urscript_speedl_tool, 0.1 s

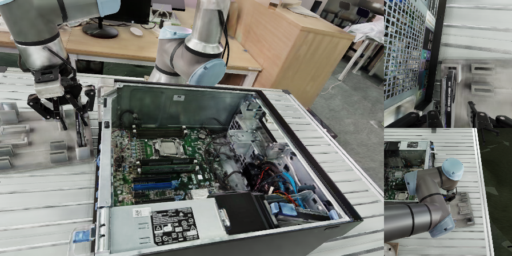R -195 418 445, 19 98 7, -91 20 -35, 38. Camera 491, 15 63 76, 97 -23 0

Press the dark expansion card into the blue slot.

speedl(in_tool([-0.001, 0.005, -0.003, -0.16, 0.01, 0.02]), a=5)
rq_move(187)
